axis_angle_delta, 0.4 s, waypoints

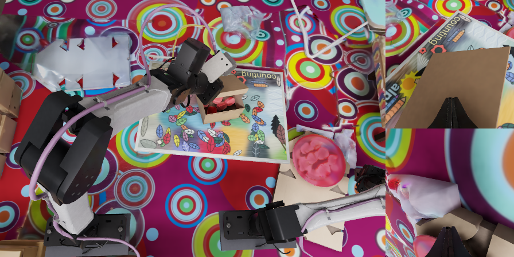R 178 -691 56, 59 -15 -80, -75 27 -60, 0. L 380 -125 337, 39 -67 -63, -85 -53 3, 0. Camera 1 1 944, 37 -7 -93, -3 -100 7

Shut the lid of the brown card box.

right position: 1.2 -1.7 -0.8; rotation: -0.58 0.14 -0.81 2.3
left position: -0.9 0.6 0.4; rotation: 0.77 -0.04 0.64 1.9
